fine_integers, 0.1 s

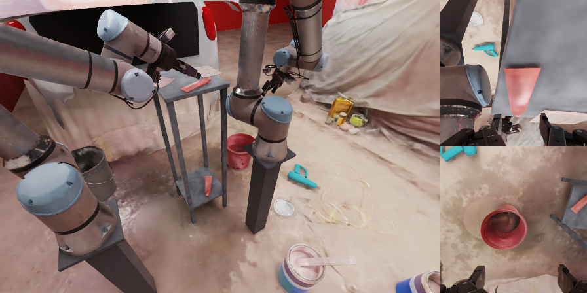R 355 -638 705, 36 16 -92, -17 98 10, 88. L 244 -135 954, 18 -78 -60, 98 22 1, 51. Camera -452 149 1213, 67 -38 -64, -50 -86 -2
35542,-63802,70532,-2010,27433,1862,8758,24420,-13509,95443,14493,18000,-7193,5147

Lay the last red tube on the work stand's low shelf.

35565,-63791,70530,-2026,27433,1846,8760,24718,-14565,91888,14482,18051,-7220,5108
